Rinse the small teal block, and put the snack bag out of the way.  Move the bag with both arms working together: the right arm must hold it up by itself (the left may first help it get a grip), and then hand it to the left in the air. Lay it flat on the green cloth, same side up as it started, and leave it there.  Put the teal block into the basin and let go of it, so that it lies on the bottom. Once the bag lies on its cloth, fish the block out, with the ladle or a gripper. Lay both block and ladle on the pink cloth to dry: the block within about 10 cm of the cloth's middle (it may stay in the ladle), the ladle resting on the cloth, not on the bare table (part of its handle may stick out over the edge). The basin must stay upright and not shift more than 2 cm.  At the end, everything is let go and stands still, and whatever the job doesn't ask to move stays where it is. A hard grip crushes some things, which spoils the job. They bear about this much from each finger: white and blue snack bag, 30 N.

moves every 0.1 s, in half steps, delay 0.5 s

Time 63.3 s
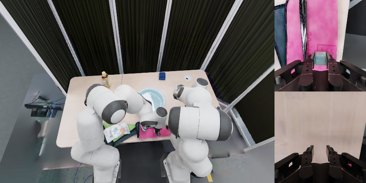C557 R597763385500600500511500401030e554630301 L536790348500600499510499401024e465641328

L495502495
L495502495
L495500497
hold
hold
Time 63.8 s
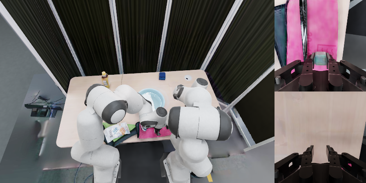C557 R596763385500600500510500401030e554630301 L536790348500600499511499401024e465641328

hold
L498498500502500500514
L498498500502500500512
L498498500502500500512
L498498500500500502506
hold
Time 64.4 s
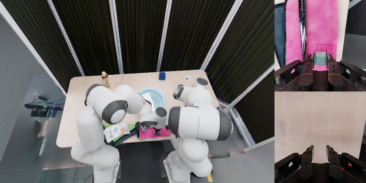C557 R596763385500600500510500401030e554630301 L535791347500600499511499401024e465641328

hold
hold
hold
hold
hold
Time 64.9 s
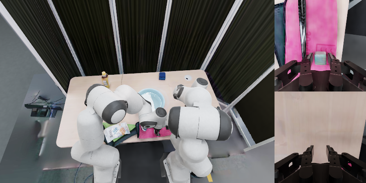C557 R596763385500600500510500401030e554630301 L536791347500600499511499401036e465640327

hold
L498470500
L498442500
L495404505
L484376513504504501500
L459370523508506501500
L447404523511506504500
L428408530513506506500
L416416532511506506500
L415414538509506505500
L423422535509504505500
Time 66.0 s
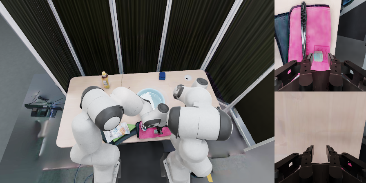C557 R596763385500600500510500401030e554630301 L539776346503600494513494401036e462635314

L434434529509504503500
L456458515506504501500
L472480505
L483494497
L489502494
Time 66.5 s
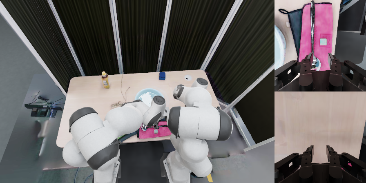C557 R596763385500600500510500401030e554630301 L528760351500600497512497401036e461630285

L491502495
L491502497
L492502499
L492500499
L492500499
